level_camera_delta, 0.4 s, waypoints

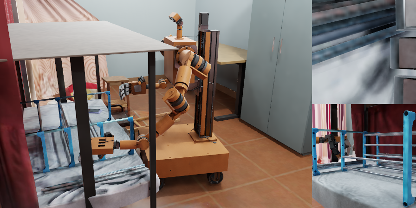R -180 747 2458, 23 -12 -97, 56 -80 23, 114, tips -131 -31 146, -225 -161 110, -204 -194 105, -174 -219 94. L -340 882 1493, 7 97 23, -62 22 -75, 35, tips -135 61 127, -131 103 125, -106 129 125, -82 154 114. Base. Camera 964, 0 34 94, 100 0 0

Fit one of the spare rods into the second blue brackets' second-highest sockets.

R500500500500500500499t500500500i500500500m500500500r500500500 L506510505500502498499t500500500i500500500m500500500r500500500 B500500500
